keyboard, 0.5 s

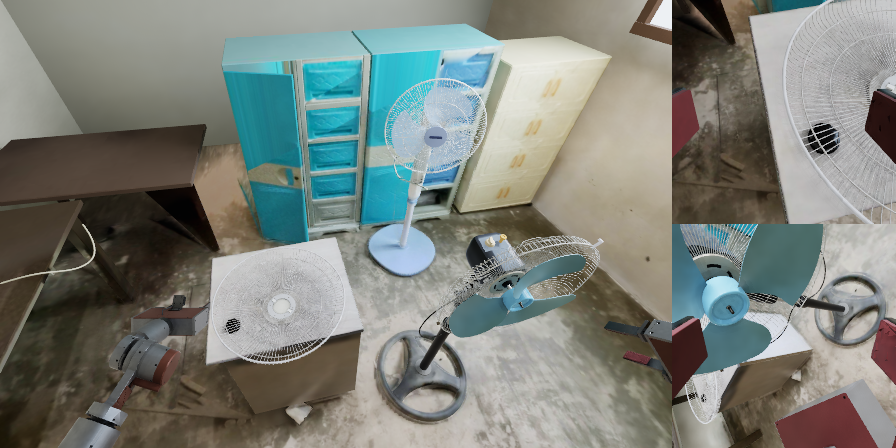R 642 698 326, -30 69 66, 60 68 -43, 84. L -419 815 487, -2 68 74, 100 2 1, 84. Base. Camera 1010, 0 70 71, 100 0 0

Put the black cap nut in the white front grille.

B 23 10 -0.4
